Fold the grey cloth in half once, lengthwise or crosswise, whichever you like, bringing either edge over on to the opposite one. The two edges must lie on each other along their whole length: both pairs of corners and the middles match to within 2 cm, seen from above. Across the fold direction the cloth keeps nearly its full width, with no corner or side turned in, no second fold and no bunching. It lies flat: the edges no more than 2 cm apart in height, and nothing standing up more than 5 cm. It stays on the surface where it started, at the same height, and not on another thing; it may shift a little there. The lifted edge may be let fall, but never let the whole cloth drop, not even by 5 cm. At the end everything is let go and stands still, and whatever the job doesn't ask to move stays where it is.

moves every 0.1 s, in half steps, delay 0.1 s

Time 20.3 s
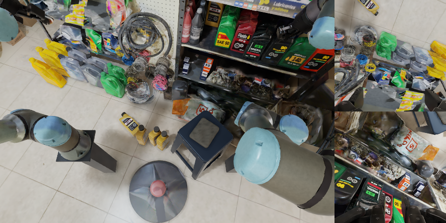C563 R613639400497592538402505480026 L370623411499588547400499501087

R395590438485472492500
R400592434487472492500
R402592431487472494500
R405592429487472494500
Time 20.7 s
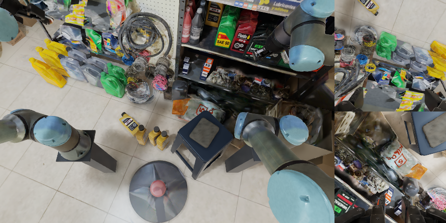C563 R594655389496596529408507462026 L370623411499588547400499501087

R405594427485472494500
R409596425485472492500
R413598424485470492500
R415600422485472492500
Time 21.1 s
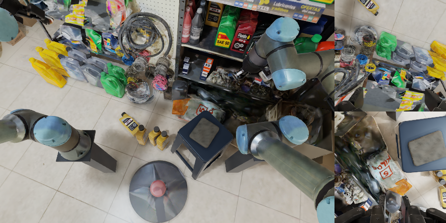C563 R577672375495598519417506445026 L370623411499588547400499501087

R418602421485472494500
R420602419485472494500
R424604419485470494500
R426604420485470492500
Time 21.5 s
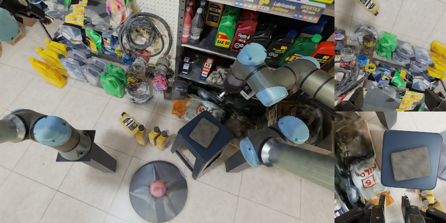C563 R563691361497600509428504431026 L370623411499588547400499501087

R428606420485470492500
R437596427491480495500
R446586436494488499500
R463562457
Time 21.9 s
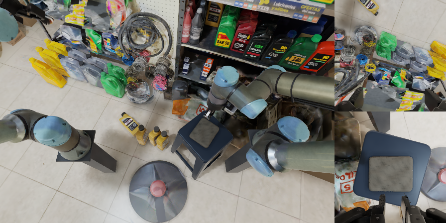C563 R550709347500600501440501420026 L370623411499588547400499501087

R474544468
R488520486
R495508493
hold
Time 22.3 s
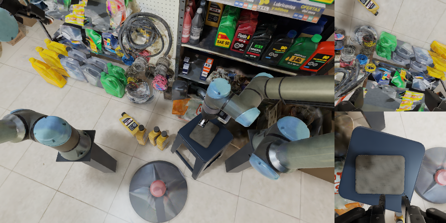C563 R546716342500600500441500419026 L370623411499588547400499501087

hold
R497510496
R495520493
R488546484
R485562480500502498500
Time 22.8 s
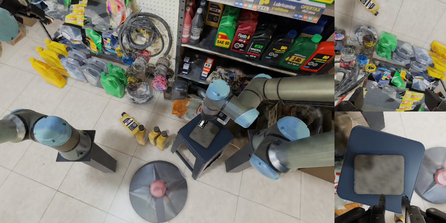C563 R545719341500600500441500419026 L370623411499588547400499501087

R479590473
R479604473
R481618473
R485618478
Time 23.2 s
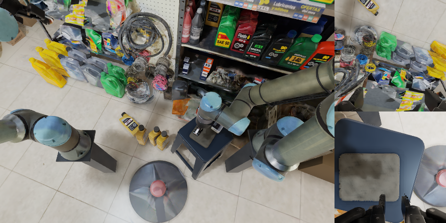C563 R542735337500600500440500420026 L370623411499588547400499501087

R490606485
R495592489
R499562496
R500544498
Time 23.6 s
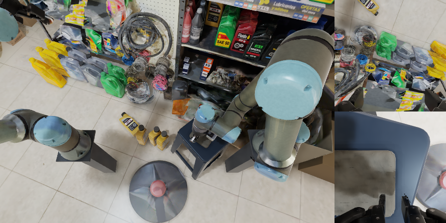C563 R540753335500600500440500420026 L370623411499588547400499501087

R498518500
R498508500
hold
hold
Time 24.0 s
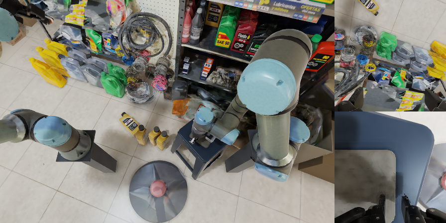C563 R540757334501600500440500420026 L370623411499588547400499501087

hold
R500502500
R500504500
R502506500
R502506498
R502506498
R502506498
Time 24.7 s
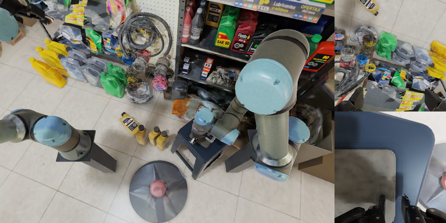C563 R540757334500600500440500420026 L370623411499588547400499501087

R504506499500500502500
R504506499
R502508498
R500506500
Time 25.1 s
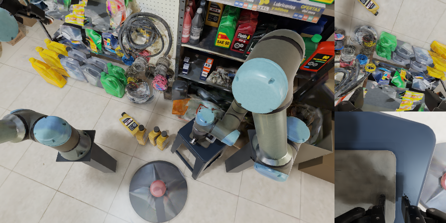C563 R540758334500600500440500420026 L370623411499588547400499501087

R500506500
R500502500500500500474
R500502500500500500474
R500500500500500500475
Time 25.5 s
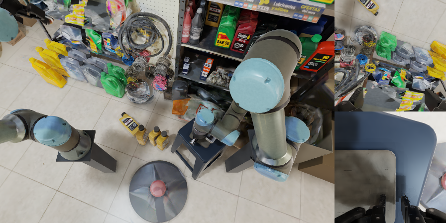C563 R540759334500600500440500420010 L370623411499588547400499501087

R502500500500500500490
R502500500500500500492
R500500500500500500492
R500500500500500500492
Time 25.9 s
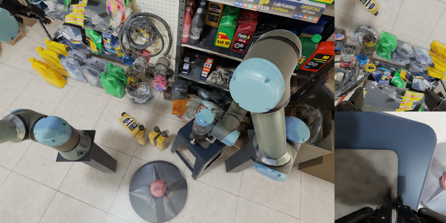C563 R540759334500600500440500420009 L370623411499588547400499501087

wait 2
R500490500
R500478500
R505454507496500503492
R510438513491500507492
R522426531482500514492
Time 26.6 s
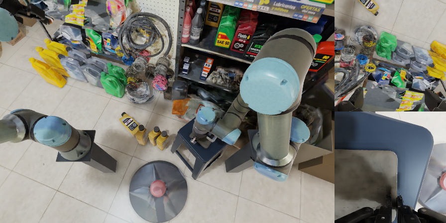C563 R541754335499600499440498420009 L370623411499588547400499501087

R531426542475500519492
R543440558469500524492
R548454563466500526492
R553478572464500530492
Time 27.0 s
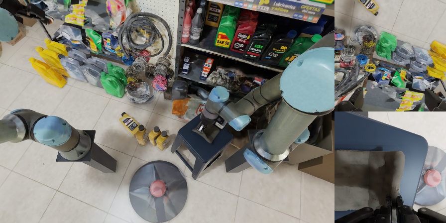C563 R547742343487598483442478422009 L370623411499588547400499501087

R555492574462500531492
R553516574460500531492
R551532569460500531492
R541548556464500528492
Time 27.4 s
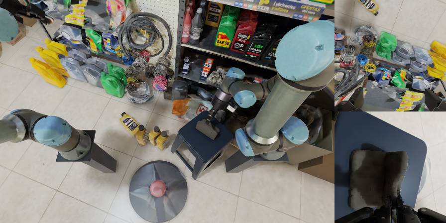C563 R557742356469586460449449431009 L370623411499588547400499501087

R534554547469500524492
R521546527478500517492
R514534518484500512492
R505516505493500505492
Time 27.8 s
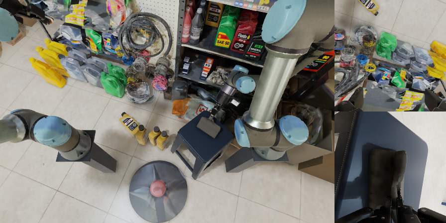C563 R562751363457572445458430442009 L370623411499588547400499501087

R501506504
R500500500
hold
R502498502500500500516
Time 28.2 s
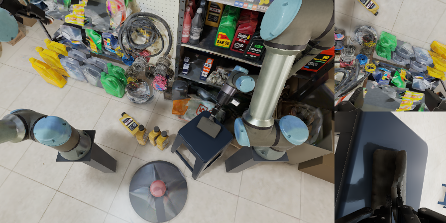C563 R563751364457571444458429443009 L370623411499588547400499501087

R502498502500500500516
R505488509502500498519
R506482513506500497509
R507462521518500486534
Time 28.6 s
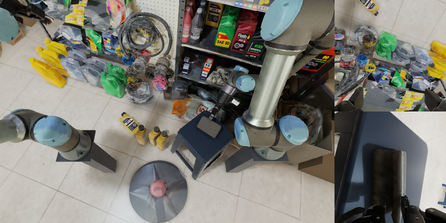C563 R563750364457571444458430442026 L370623411499588547400499501087

R503450521529500478532
R495432522542500469540
R492426517547500466540
R488416513543500467536
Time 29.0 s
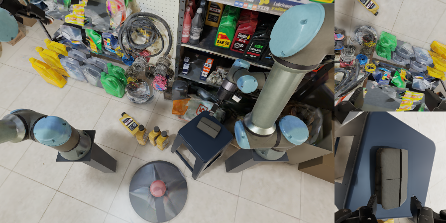C563 R563741368469586459449449431058 L370623411499588547400499501087

R489412509536500472524
R494428503520500485512
R496448501511500491500
R500476500
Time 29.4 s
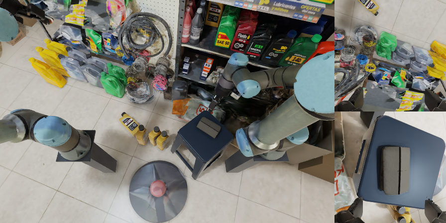C563 R562727370483596478443472423088 L370623411499588547400499501087

R498488500
hold
hold
hold
